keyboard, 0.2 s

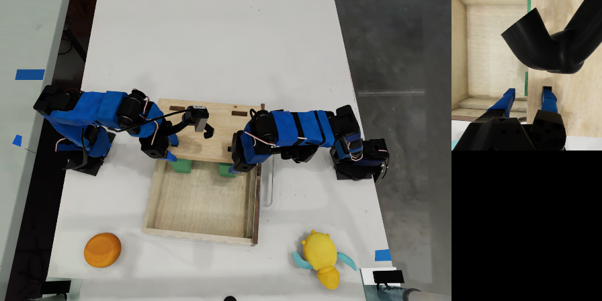R 11 525 197, -31 95 -5, 6 8 100, 36. L -113 515 220, 25 97 -6, -5 -5 -100, 28. Camera 635, -1 92 39, 100 1 0

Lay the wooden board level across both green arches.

R> f7 s2 x10 L> f6 w1 j1 z8
